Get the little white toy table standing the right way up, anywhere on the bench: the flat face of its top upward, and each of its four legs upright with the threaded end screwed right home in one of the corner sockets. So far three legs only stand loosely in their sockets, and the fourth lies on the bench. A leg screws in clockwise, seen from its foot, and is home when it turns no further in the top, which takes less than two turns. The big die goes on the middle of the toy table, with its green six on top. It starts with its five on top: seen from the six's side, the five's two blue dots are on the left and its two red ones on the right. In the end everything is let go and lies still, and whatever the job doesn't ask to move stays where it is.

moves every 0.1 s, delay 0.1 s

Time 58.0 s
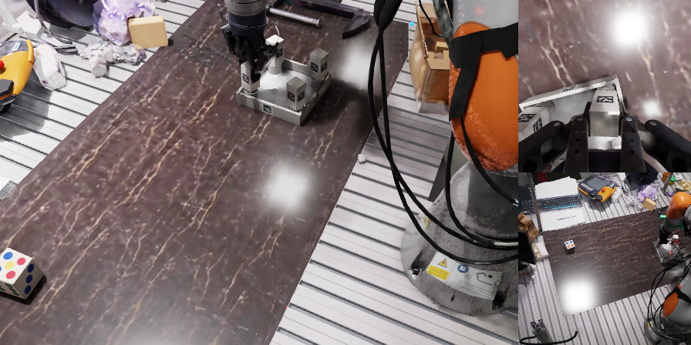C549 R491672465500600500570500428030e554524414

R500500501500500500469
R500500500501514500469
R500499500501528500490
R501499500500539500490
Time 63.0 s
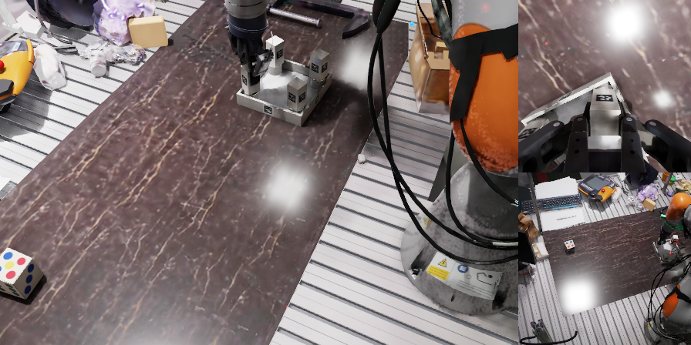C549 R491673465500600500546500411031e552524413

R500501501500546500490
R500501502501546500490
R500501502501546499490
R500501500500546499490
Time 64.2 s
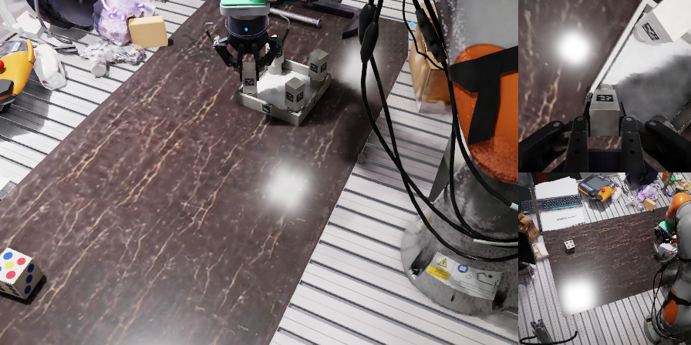C549 R490674466499600501401499510030e536524399

R502504498499546499490
R503504498499534499490e486505492
R503505501500522499490e487505492
R503504500500510499490
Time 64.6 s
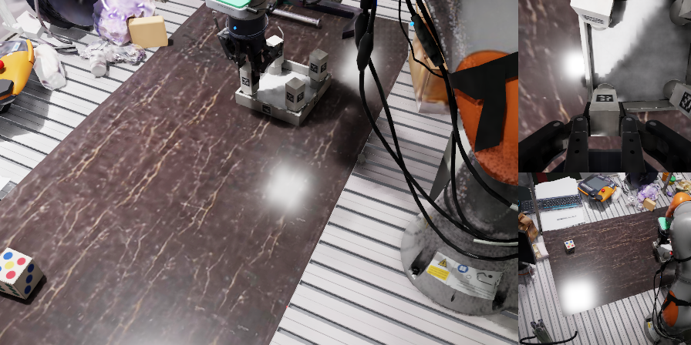C549 R490674465499600500418500557030e531525396

R502505501500513499490e493503498
R502506500500510499490
R502505500500508499490
R503504500500509499490
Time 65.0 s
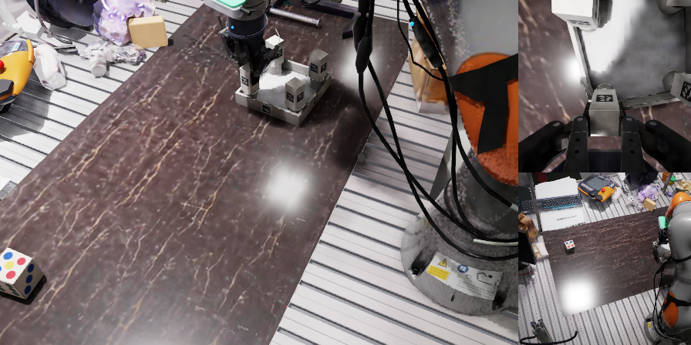C549 R490674465500600500427500568031e530526395

R503504499500509499490
R502504499500509500490
R502504499500509500490
R503504499500509499490
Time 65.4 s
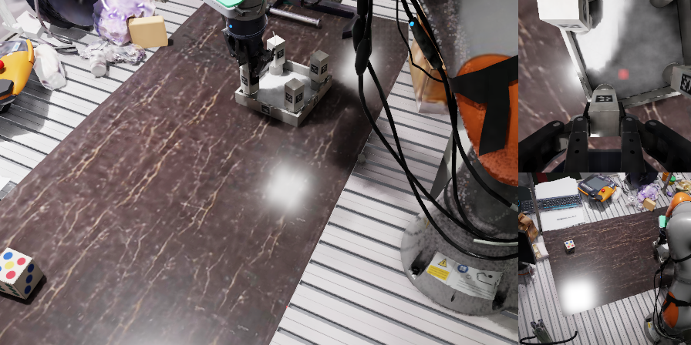C549 R490674466500600500436500577031e529526394

R503504499500508499490
R502504498499508499490
R502503498499509499490
R502503499500509499490
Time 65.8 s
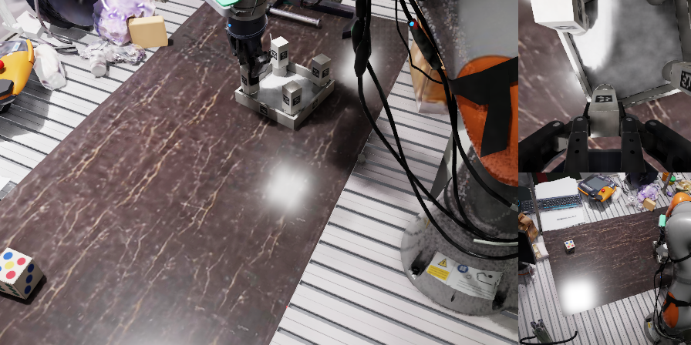C549 R490674466500600500448500585031e527526393

R502503499500509500490
R502503499500505500490
R500500500500500500490
R500500500500500500490
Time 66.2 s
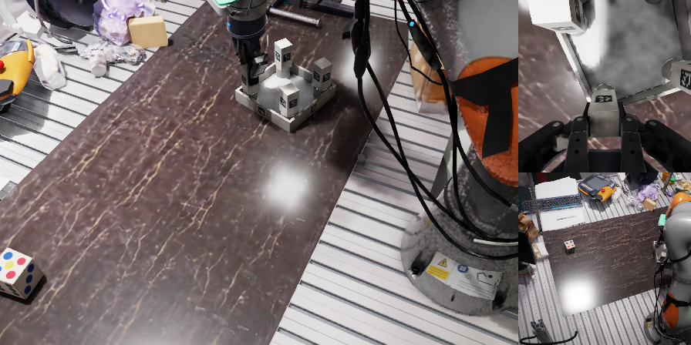C549 R490675466500600500456500590031e527527392

hold
hold
R500497500
R500493500
R498481497495502505490
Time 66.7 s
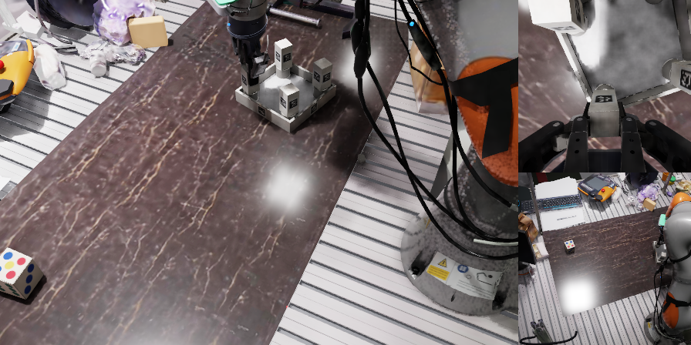C549 R491674465500600500456500590031e528526393

R496471495491503509490
R494464496485506516490
R492462492480508521490
R495464494478510524490
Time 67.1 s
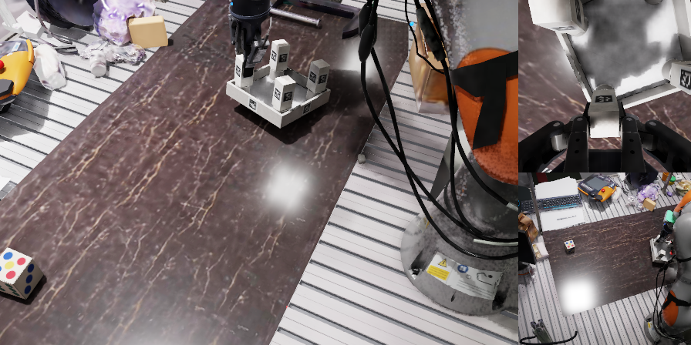C549 R487663460482597482459509591031e536524398

R496468493478510525490
R497476491478510524490
R498482489478510524490
R497490487478509525490
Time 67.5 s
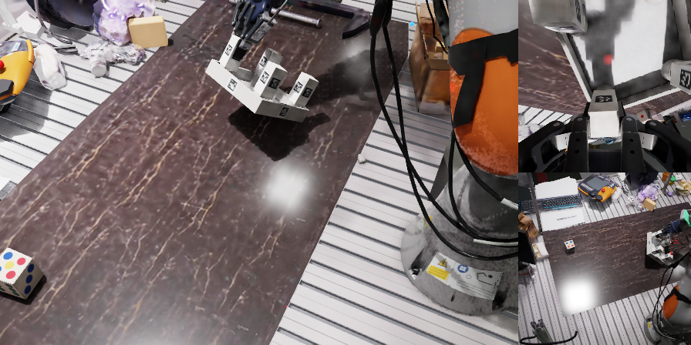C549 R483649455446574459464524590031e549525412

R498495487479509525490
R498502487480508524490
R497506486481507523490
R496511486482507522490
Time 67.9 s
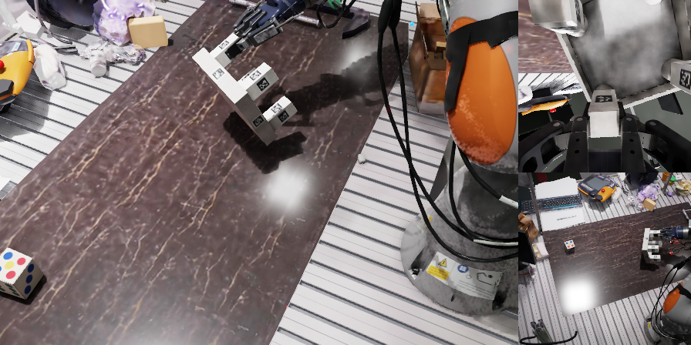C549 R480645450420536451462533586031e559536429

R497514486482506522490
R498517489486505518490
R498521491489504513490
R498518495493502507490
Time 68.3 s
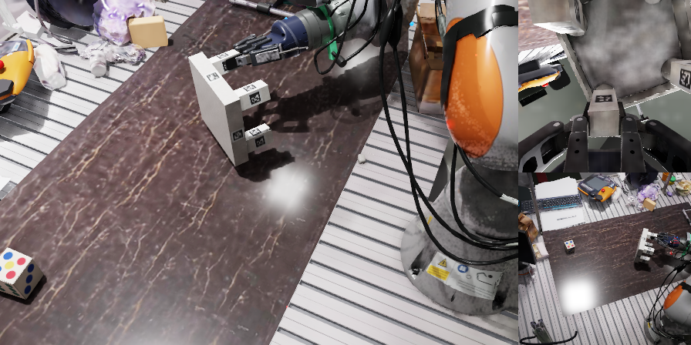C549 R478649445411502454458538583031e565555445

R499518497496501503490
R500510500
R500505500
R500501501500500501531
